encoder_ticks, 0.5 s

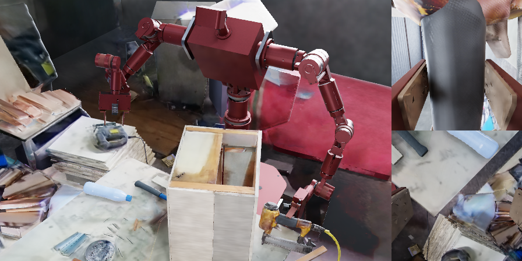R joints 157 -59 -86 -116 40 132 -24, 331 -416 309, 25 2 -97, 61 -78 15, 74. L joints 48 59 -5 -39 99 83 -86, 360 460 119, 99 -9 7, 7 -7 -100, 40. Camera 1680 739 1450, -73 -39 -56, -47 88 0
3834,1374,1064,723,2505,3547,1777,74,2592,2718,1990,1603,3171,2988,1066,40

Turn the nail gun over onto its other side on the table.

3830,1372,1063,719,2503,3546,1780,74,2590,2732,1995,1632,3169,2993,1049,0
